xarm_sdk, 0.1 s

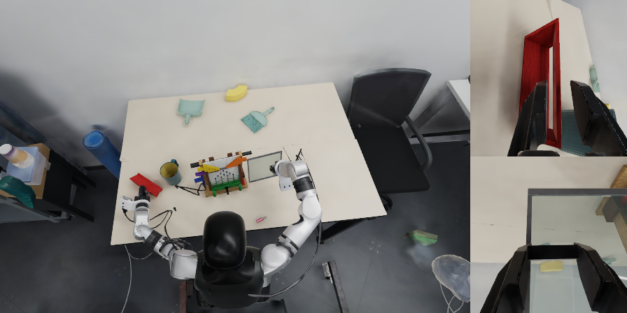R 385 -201 151, 49 11 -87, -22 98 0, 40. L 342 397 67, 88 26 -39, 46 -32 83, 22. Camera -85 -32 1110, 48 0 -88, -3 -100 -2
right.set_servo_cartesian([385.4, -201.3, 151.2, -180.0, 30.0, -167.5])
right.set_gripper_position(403)
left.set_servo_cartesian([341.8, 396.6, 67.3, 114.9, -23.9, 95.8])
left.set_gripper_position(218)

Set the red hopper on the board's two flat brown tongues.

right.set_servo_cartesian([385.5, -201.4, 151.3, -180.0, 30.0, -167.5])
right.set_gripper_position(0)
left.set_servo_cartesian([352.9, 398.6, 58.5, 115.7, -23.7, 95.6])
left.set_gripper_position(207)
